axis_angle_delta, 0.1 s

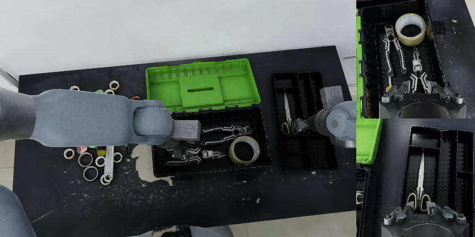R 380 -436 72, 25 0 -97, 2 -100 0, 26. L 325 -79 115, -4 -34 -94, -98 18 -2, 37. Camera 145 -18 1014, 30 -3 -95, -11 -99 0

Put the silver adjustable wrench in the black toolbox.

right position: 0.0 0.0 0.0; rotation: 0.32 -0.81 -0.49 0.1; gripper: 2.6
left position: -0.2 0.1 0.0; rotation: 0.17 0.67 -0.72 0.1; gripper: 3.6
